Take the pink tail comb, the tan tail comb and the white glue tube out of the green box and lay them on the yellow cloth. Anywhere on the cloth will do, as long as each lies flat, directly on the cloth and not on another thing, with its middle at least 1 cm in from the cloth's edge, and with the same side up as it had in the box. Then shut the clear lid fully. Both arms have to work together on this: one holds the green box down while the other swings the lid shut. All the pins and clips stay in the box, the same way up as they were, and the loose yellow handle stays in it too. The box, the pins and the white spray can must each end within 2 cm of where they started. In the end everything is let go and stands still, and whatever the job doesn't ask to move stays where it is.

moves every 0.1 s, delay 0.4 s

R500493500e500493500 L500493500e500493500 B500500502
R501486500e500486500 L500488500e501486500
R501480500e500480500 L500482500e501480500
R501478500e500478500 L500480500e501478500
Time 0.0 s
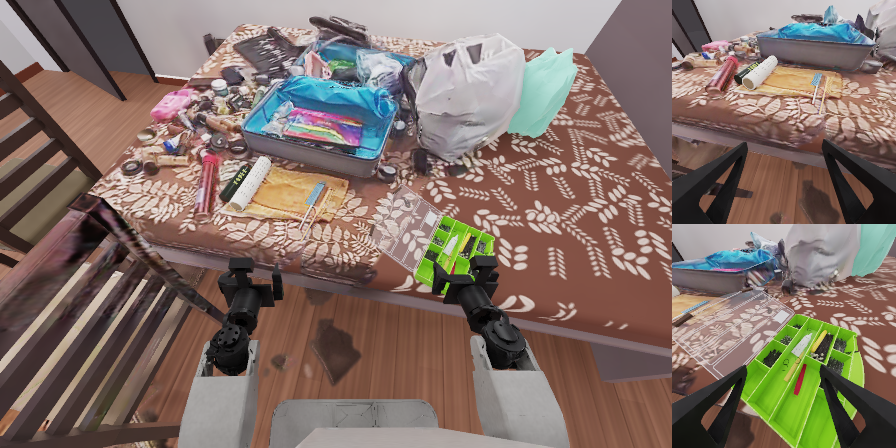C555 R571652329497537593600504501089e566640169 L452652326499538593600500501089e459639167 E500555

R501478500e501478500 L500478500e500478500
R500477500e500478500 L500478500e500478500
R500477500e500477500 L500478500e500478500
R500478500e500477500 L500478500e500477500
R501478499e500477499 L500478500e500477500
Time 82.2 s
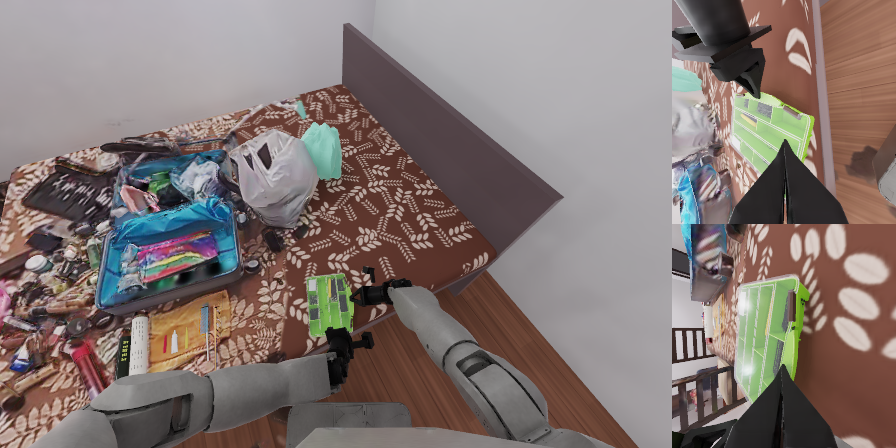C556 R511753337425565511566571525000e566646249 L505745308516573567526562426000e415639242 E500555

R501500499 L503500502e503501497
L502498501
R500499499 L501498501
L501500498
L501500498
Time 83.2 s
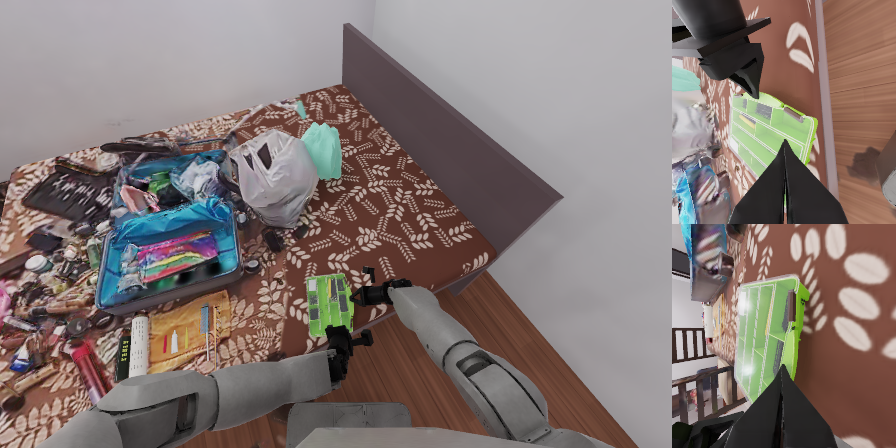C556 R511753337425565511566571525000e566646249 L504747310515573567526562426000e417640242 E500555

L501505500
L501504500
L501504500
L501504500
L500506499
L500506499
L501505499
L501505500e505503494
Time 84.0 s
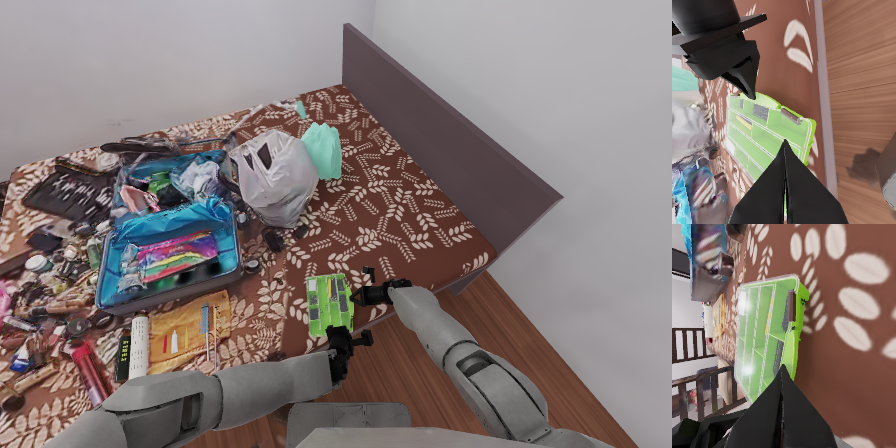C556 R511753337425565511566571525000e566646249 L505749310515573567527562426000e418641242 E500555

L501505500e505503493
R500500500 L500500500500500500500
L500500500
hold
hold
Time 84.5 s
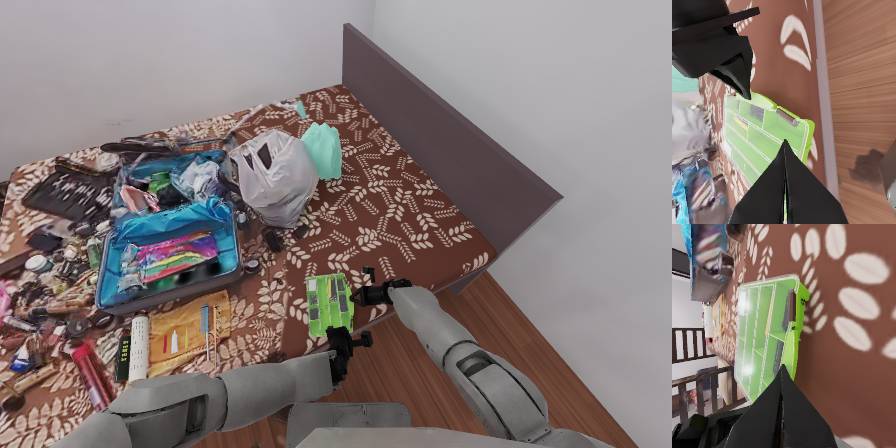C556 R511753337425565511566571525000e566646249 L505752311515572568526563427000e420642241 E500555

R503497500 L500497500
R504494500 L500493499
R510483501 L496480499
R518473505 L491468500
R529462510502501502540 L482459501501500500540
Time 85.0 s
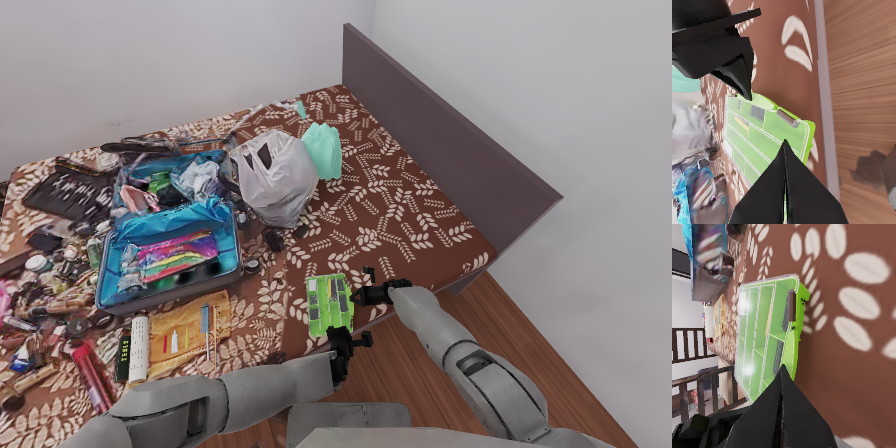C556 R511753337425565511566571524000e567646249 L505752311515571569526564428000e420642240 E500555

R536455516503502502540 L474454503501499501540
R537455517504502502540 L472456503501499501540
R534459516504501502540 L473460502501500500540
R524466514503500502540 L479471501501500500540
R516472514503501502531 L484479501500500501533
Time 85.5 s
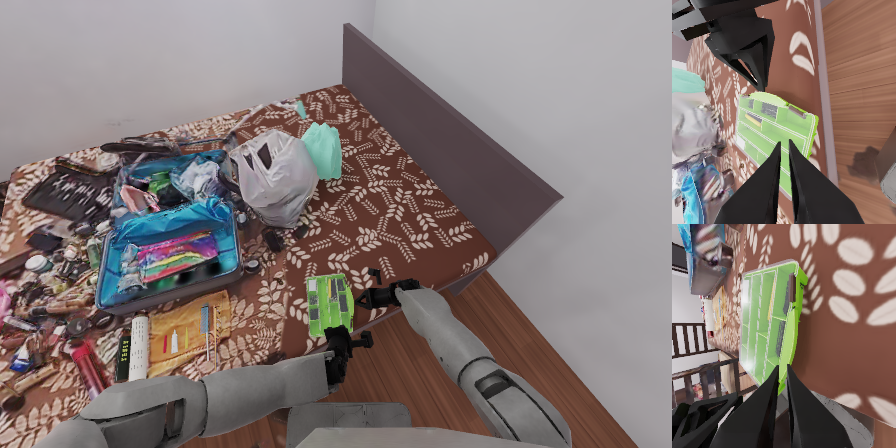C556 R516749332427567507567571523010e574649241 L504742308517572567526563426009e413639240 E500555

R506480512502501503514 L492488502500499501517
R498484510502500503500e510497504 L498492502500500500506
R495486511503500503500e507497505 L501496502
R499486513503501502500 L500497502
R502485516503502502500 L500497502
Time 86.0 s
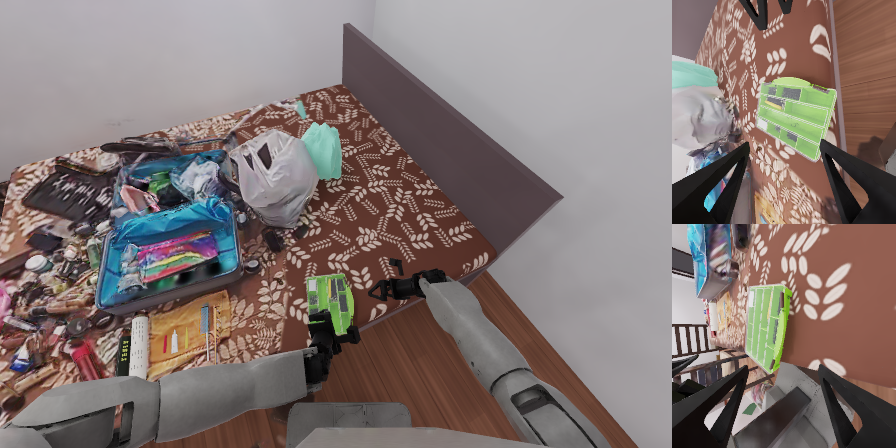C556 R534735335428569509569569523087e587649234 L493726308516572568526563427086e398630239 E500555

R500486515503501503500 L499497502
R497489510503500502500 L500497501
R499492507 L501497501
R499496502 L501498500
R500498501
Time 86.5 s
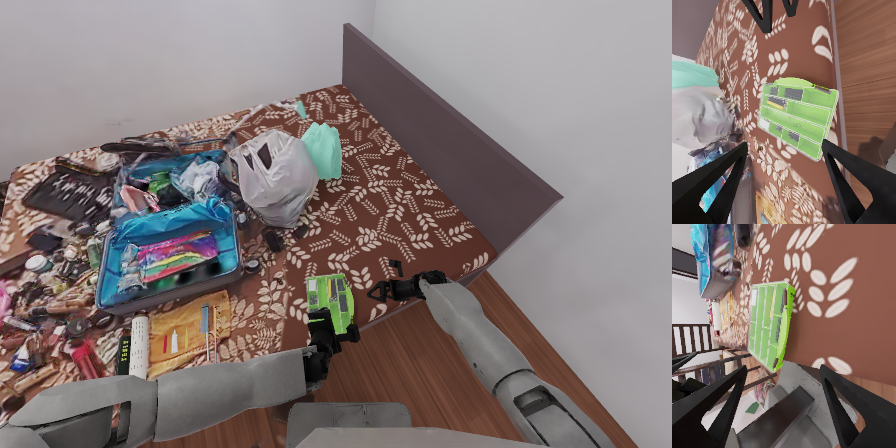C556 R532735335427567509567570523089e588649234 L493725309516572568526563427088e397630239 E500555

hold
hold
hold
hold
hold
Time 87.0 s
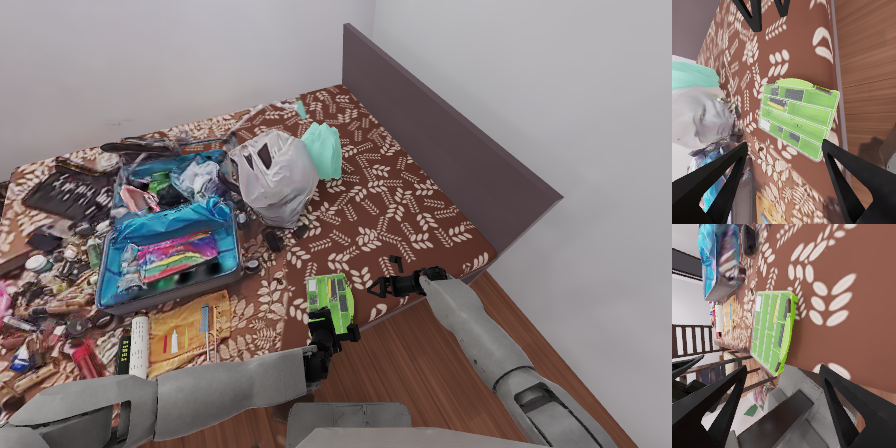C556 R532732337426566510566571524089e589648235 L493725309516572568526563427088e397630239 E500555

hold
hold
hold
hold
hold
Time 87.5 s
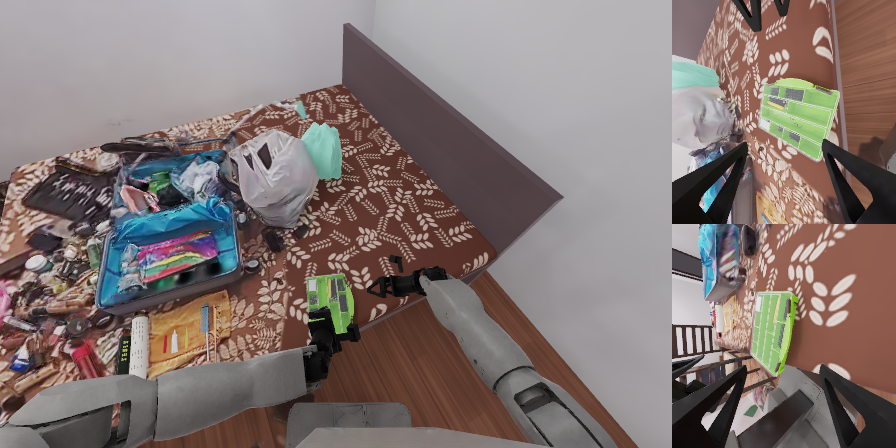C556 R532732337426566511566571524089e589648235 L493725309516572568526563427088e397630239 E500555

hold
hold
hold
hold
hold
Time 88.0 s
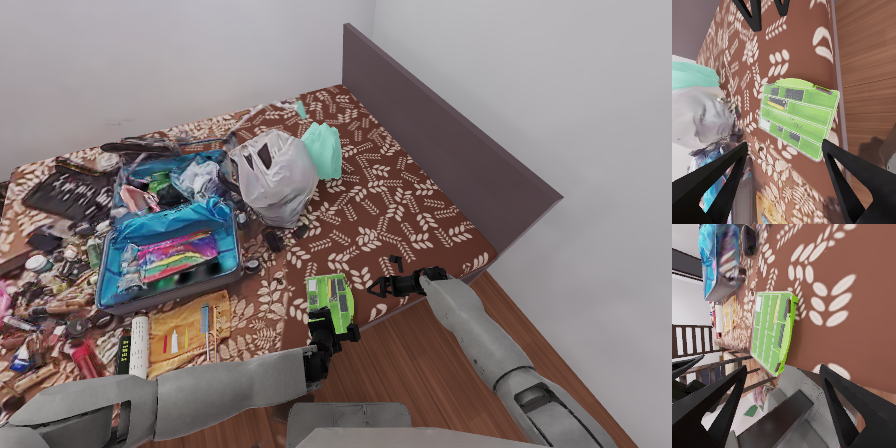C556 R532732337426566511566571524089e589648235 L493725309516572568526563427088e397630239 E500555

done
